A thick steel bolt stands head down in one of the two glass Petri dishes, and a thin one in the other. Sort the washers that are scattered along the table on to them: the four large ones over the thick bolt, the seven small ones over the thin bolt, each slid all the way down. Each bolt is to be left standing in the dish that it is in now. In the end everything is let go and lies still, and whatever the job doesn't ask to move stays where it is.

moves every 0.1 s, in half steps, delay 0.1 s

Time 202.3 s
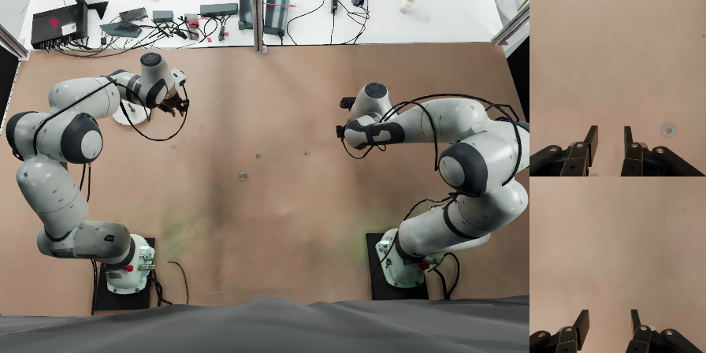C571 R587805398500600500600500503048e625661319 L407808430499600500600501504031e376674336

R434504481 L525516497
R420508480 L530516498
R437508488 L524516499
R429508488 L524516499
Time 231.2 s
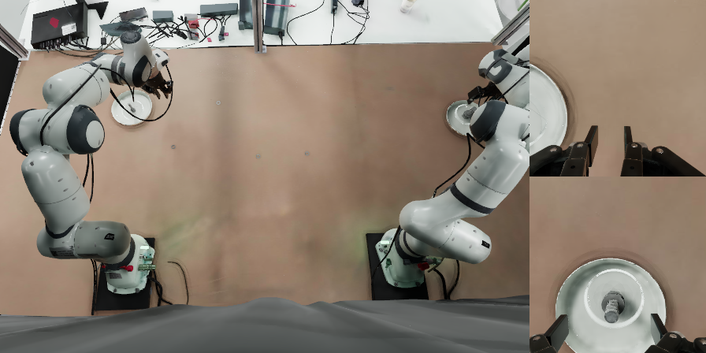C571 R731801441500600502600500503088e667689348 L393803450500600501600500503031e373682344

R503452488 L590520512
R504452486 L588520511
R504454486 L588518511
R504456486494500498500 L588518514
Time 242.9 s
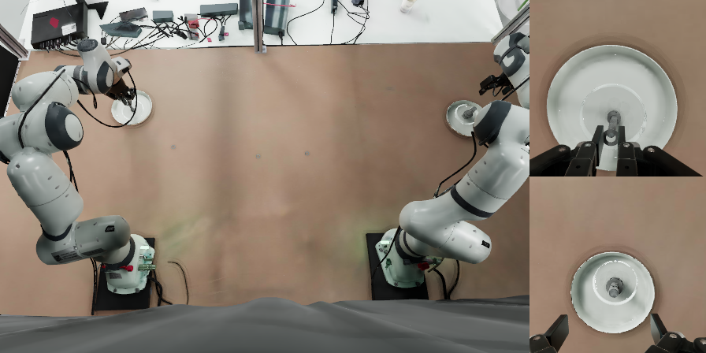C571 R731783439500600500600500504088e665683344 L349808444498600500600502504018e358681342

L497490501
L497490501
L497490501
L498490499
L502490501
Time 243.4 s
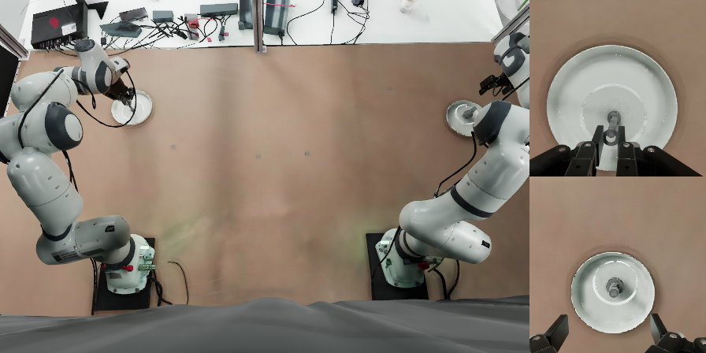C571 R731783439500600500600500504088e665683344 L348808444500600500600500504018e358681342

L504492500
L504492500
L504492500
L502492501
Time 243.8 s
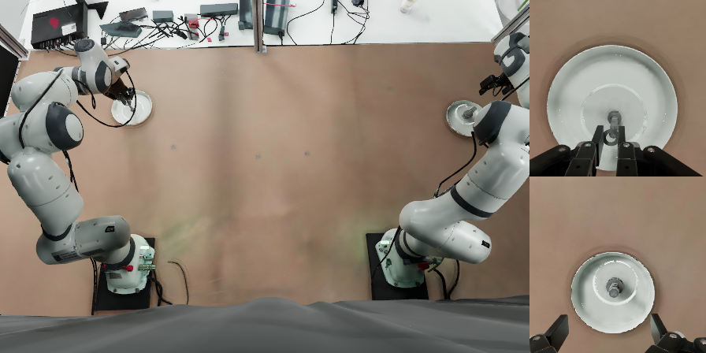C571 R731783439500600500600500504088e665683344 L349808445500600500600500504018e358680342

L500494500
L498496499
hold
hold
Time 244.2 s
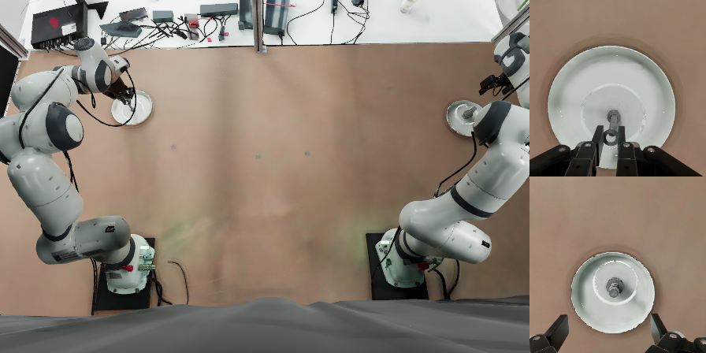C571 R731783439500600500600500504088e665683344 L349807444500600500600500503018e358680342

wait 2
L502504504
L503506507
L503506507
L503506507
L503506507
L502506504
L502506504
L502508504
L502508504
L500506504
L500506504
L500504504
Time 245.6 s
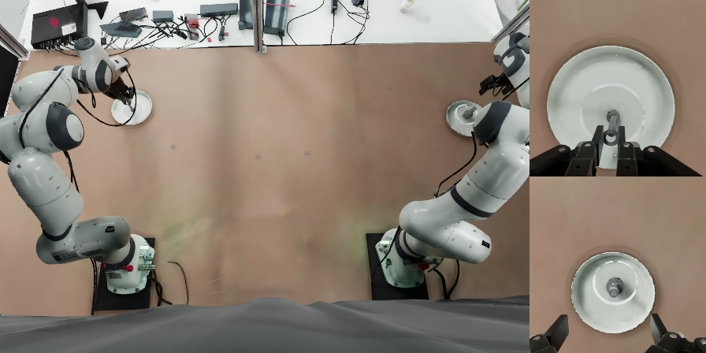C571 R731783439500600500600500504088e665683344 L349807445500600499600500503018e358680342

hold
hold
hold
hold
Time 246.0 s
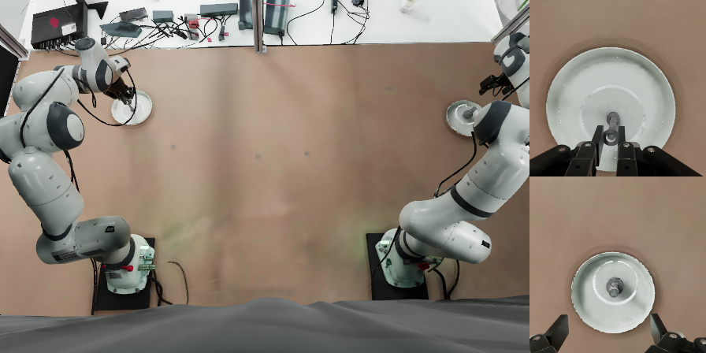C571 R731783439500600500600500504088e665683344 L349808445500600499600500504018e358681343

hold
L500504500
L499510502
L501514503
L500512504
L500510504
L498506506
L500502504
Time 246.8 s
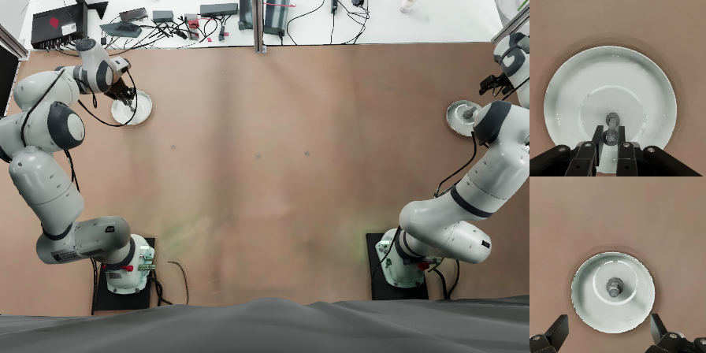C571 R731783439500600500600500504088e665683344 L349809445500600499600500504018e358682343

L500500504
L500500504
L500502504
hold
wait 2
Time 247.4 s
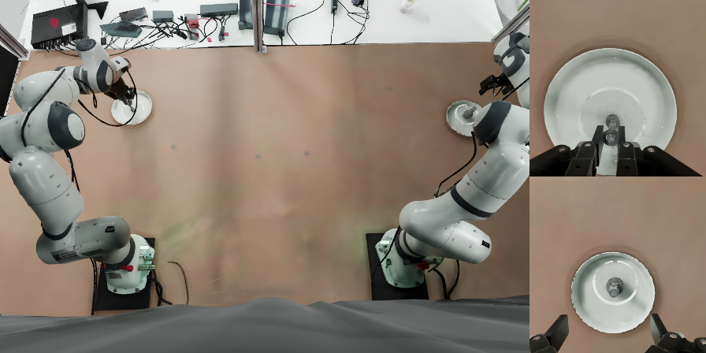C571 R731783439500600500600500504088e665683344 L349809446500600500600500504018e358682343

hold
L499504497
L499510494
L499516494
L499522494
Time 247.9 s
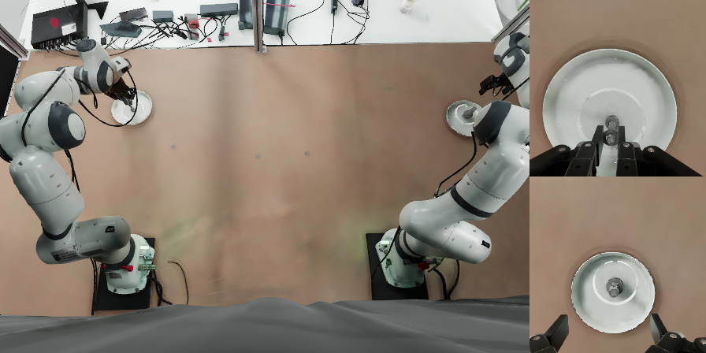C571 R731783439500600500600500504088e665683344 L349810446500600500600500504018e358682344

L499526494
L497528493
L497526493
L497524493
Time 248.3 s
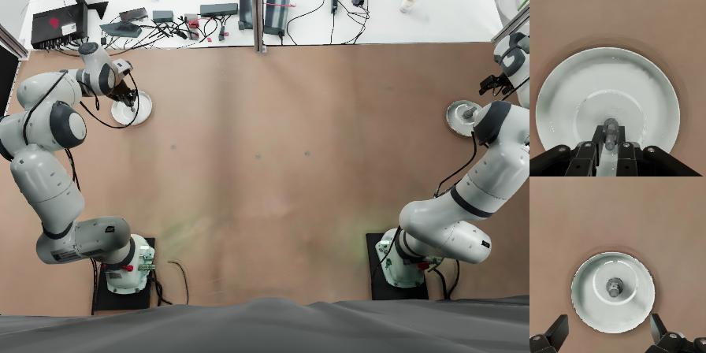C571 R731783439500600500600500504088e665683344 L349814446501600500600499504018e357684345

L494516494
L494514494
L494514494
L493514496
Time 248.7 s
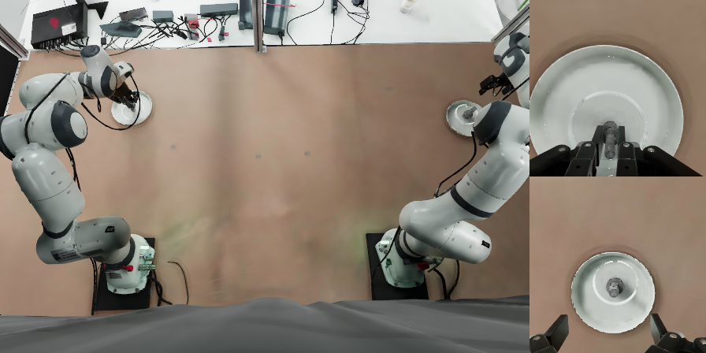C571 R731783439500600500600500504088e665683344 L350817446501600500600499504018e357685346

L493512496
L493508496501500503514
L493504496501500503513
L492500495501500503513
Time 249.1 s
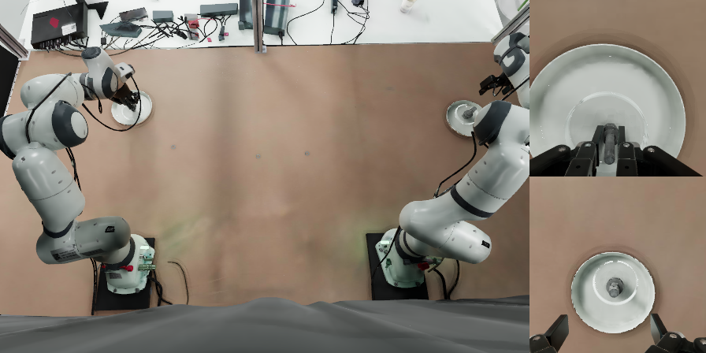C571 R731783439500600500600500504088e665683344 L350818446501600500600499504022e357686347

L492498495501500503505
L493498493
L493498493
L495498492
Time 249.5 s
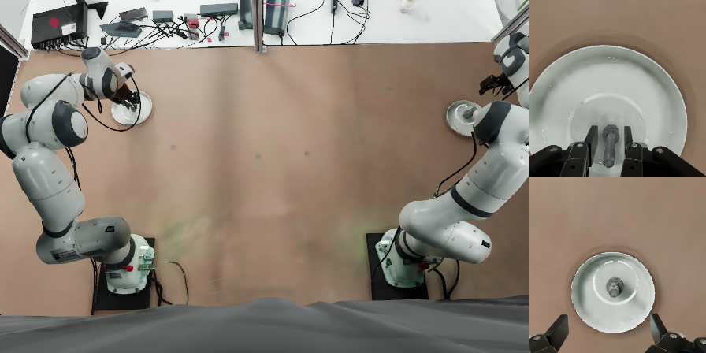C571 R731783439500600500600500504088e665683344 L349819446501600500600499505031e357686347

L497498493
L499498494
L499496494
L500496496
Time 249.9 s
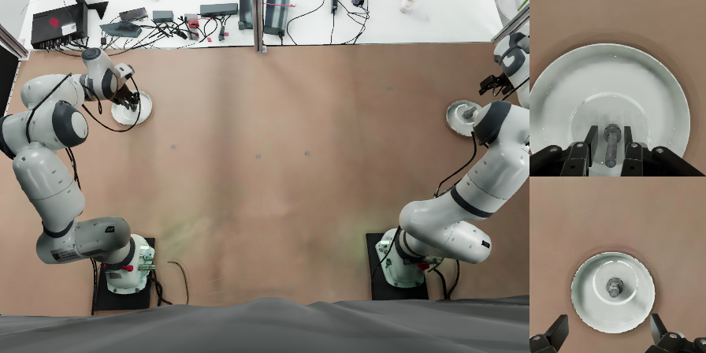C571 R731783439500600500600500504088e665683344 L349819445500600500600500504031e357686347

L499494497
L499494497
L499494497
L499494497
L499496497
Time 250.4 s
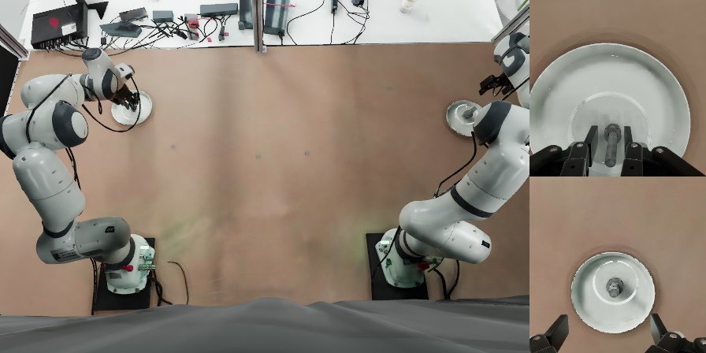C571 R731783439500600500600500504088e665683344 L349819445500600500600500504031e357686347

L499498497
hold
hold
hold
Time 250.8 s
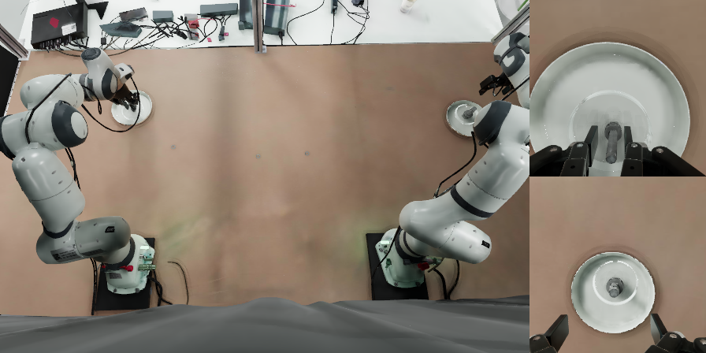C571 R731783439500600500600500504088e665683344 L349818445500600500600500504031e357685346

L500482500
L500464500
L500428500500500500517
L502402497498500499517
L526386488498504499516
L552380481499508497500
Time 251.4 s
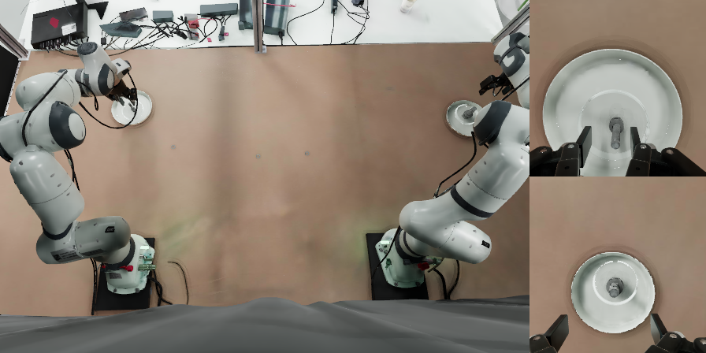C571 R731783439500600500600500504088e665683344 L348809446499600501600501504046e358681343

L581416473498514496500
L601454467499516494500
L608486465499516494500
L579504472499512494500
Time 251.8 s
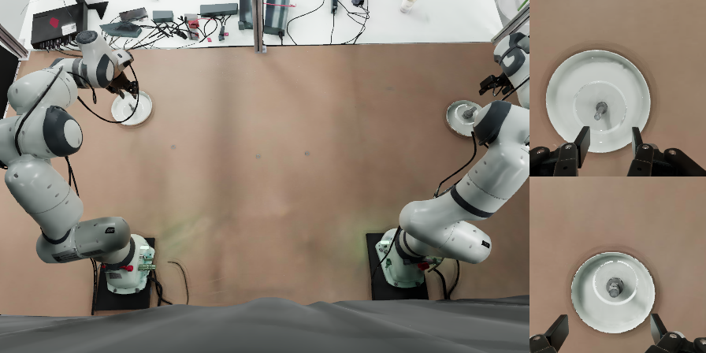C571 R731783439500600500600500504088e665683344 L358796443498600502600502498048e362674336

L576510477502512494483
L576508482502512494483
L587508479503514495484
L571502486503510495500
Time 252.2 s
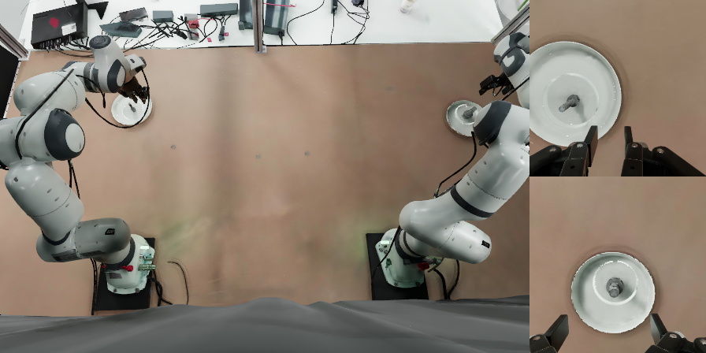C571 R731783439500600500600500504088e665683344 L370798439500600501600501491030e365672334

L576502485503512495500
L580502482503512495500
L589502479503514495500
L571502486502510497500
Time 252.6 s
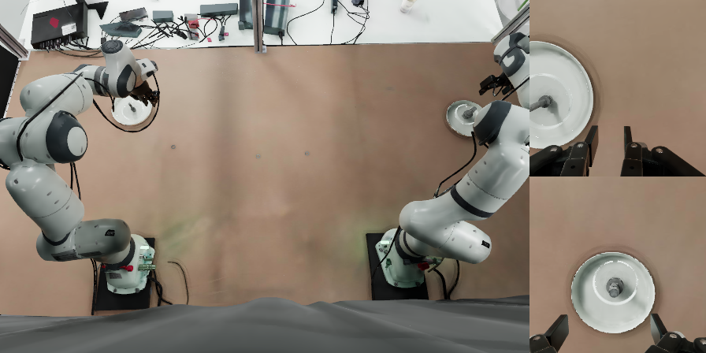C571 R731783439500600500600500504088e665683344 L380799436501600502599500486030e368671333

L573500485502512497500
L576500485504512498500
L587502482505514496500
L568502486504510498500
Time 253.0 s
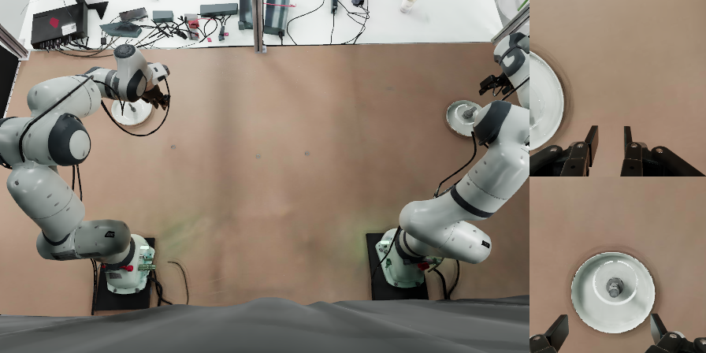C571 R731783439500600500600500504088e665683344 L393800433502600503598499479030e371670332

L572502484504512498500
L573502485504512498500
L586502484504514498500
L568500486504512498500
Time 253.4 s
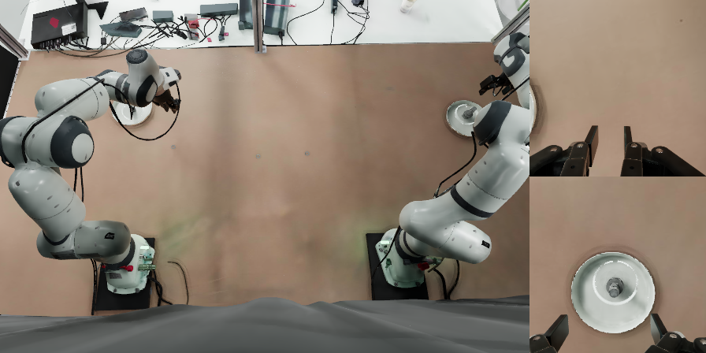C571 R731783439500600500600500504088e665683344 L402801430502600504596499474030e373670331

L572500487504512498500
L575500486504512498500
L586502484504514498500
L569500489502510497500
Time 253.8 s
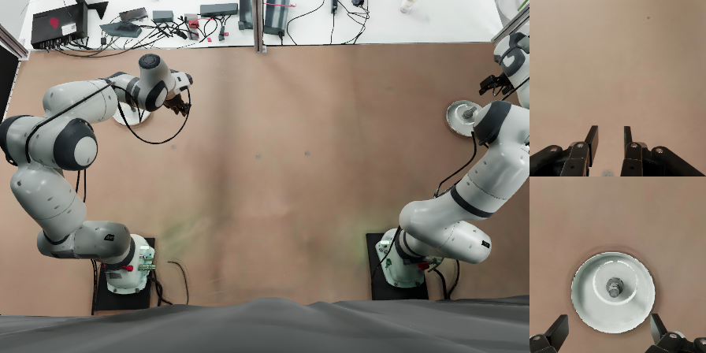C571 R731783439500600500600500504088e665683344 L414802427503600505594499467030e376670331

L574502488502512497500
L577504490502512497500
L589508488502514497500
L574508492502510497500
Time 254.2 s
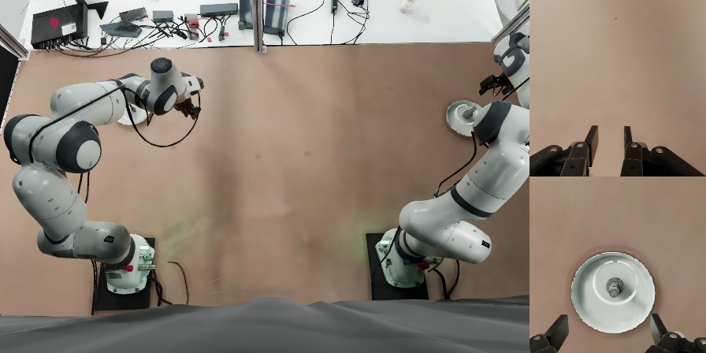C571 R731783439500600500600500504088e665683344 L425802423504600505592499461030e379670330

L578512493502512497500
L583516493503512495500
L595518492503514495500
L578520497502510494500
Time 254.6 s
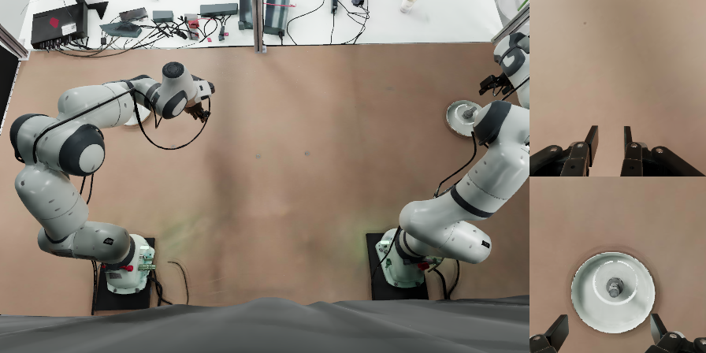C571 R731783439500600500600500504088e665683344 L433801420504600507590500456030e382670330

L583520496500512496500
L588520499500512496500
L600520500502514494500
L584518506502510494500
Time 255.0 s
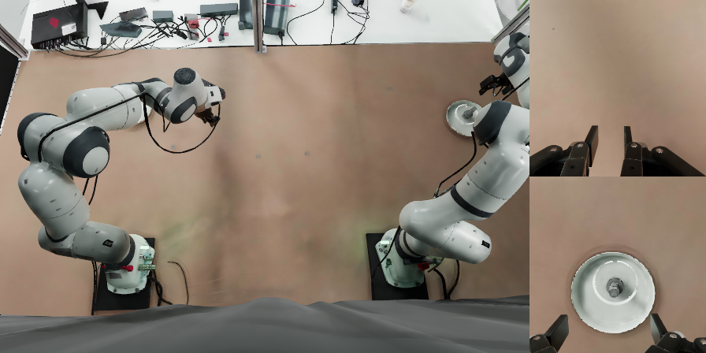C571 R731783439500600500600500504088e665683344 L443803416504600507587500450030e385671330

L589520505502510494500
L594520505500512496500
L606520501500514496500
L588518507499510494500
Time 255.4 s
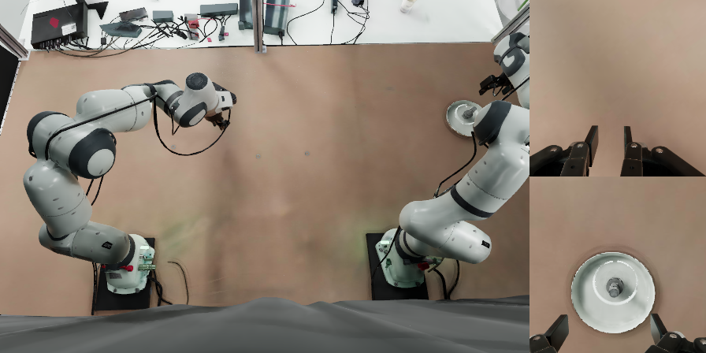C571 R731783439500600500600500504088e665683344 L456804413506599509583500444030e389673331

L592520504499510494500
L595520504499512494500
L604520500499514494500
L586518503499510494500
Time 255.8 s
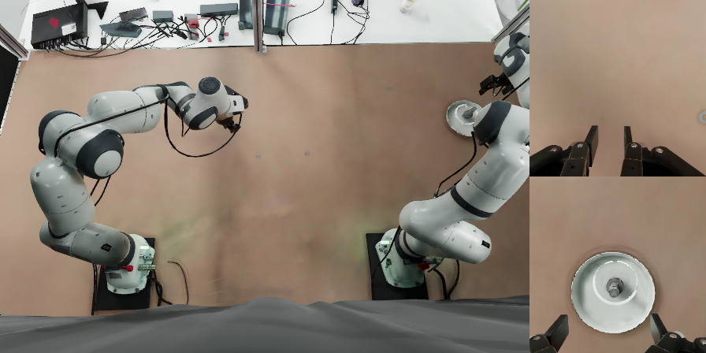C571 R731783439500600500600500504088e665683344 L465805411507599509580500440030e392675333

L590520503499510494500
L593520503499510497500
L605520498499512497500
L587518501498508496500
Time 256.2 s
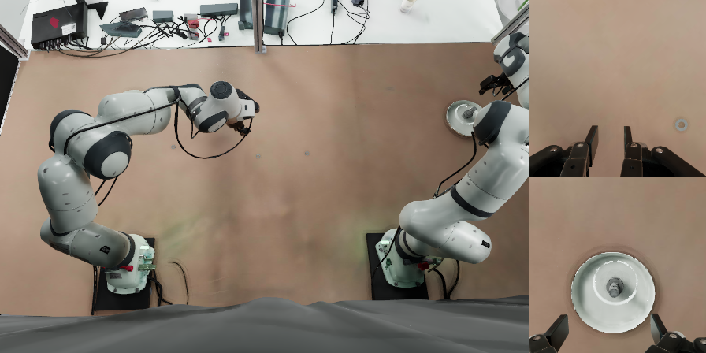C571 R731783439500600500600500504088e665683344 L478806408509599510575500434030e397678334

L591520499498510496500
L591520499498510496500
L601522498498512496500
L583520501497510498500
